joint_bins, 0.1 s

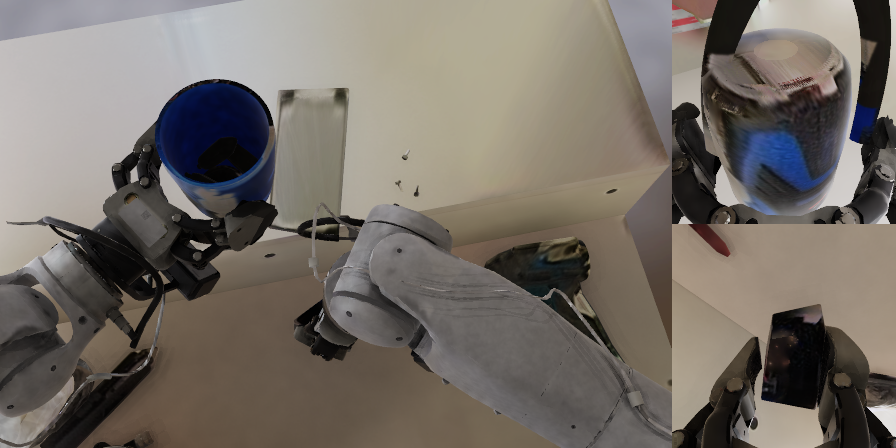R joints -18 -81 11 -75 152 10 -77, 428 59 63, 6 21 -98, -96 28 0, 41. L joints 147 46 -110 -109 167 -6 -61, 511 157 289, 76 -64 7, 65 76 0, 116. Camera 210 25 950, 35 4 -94, 11 -99 0

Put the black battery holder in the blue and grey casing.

135 132 126 121 134 129 129 43 128 128 128 128 128 128 128 163
